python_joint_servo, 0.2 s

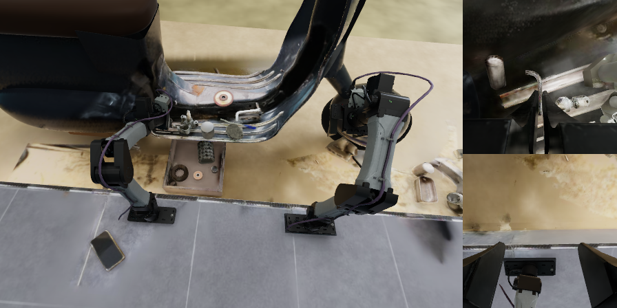R joints -12 85 109 -88 -5 -10, 267 -388 231, 45 -1 -89, -1 -100 1, 87. L joints 5 93 57 -5 18 14, 426 327 28, 74 -26 -62, -32 -95 2, 4. Camera -197 -7 866, 49 2 -87, 6 -100 1
right.servo_j([-0.209, 1.479, 1.903, -1.534, -0.085, -0.179])
right.gripper.move(0.087)
left.servo_j([0.080, 1.615, 0.998, -0.095, 0.323, 0.238])
left.gripper.move(0.004)

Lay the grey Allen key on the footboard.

left.servo_j([0.087, 1.655, 0.985, -0.006, 0.350, 0.257])
left.gripper.move(0.000)
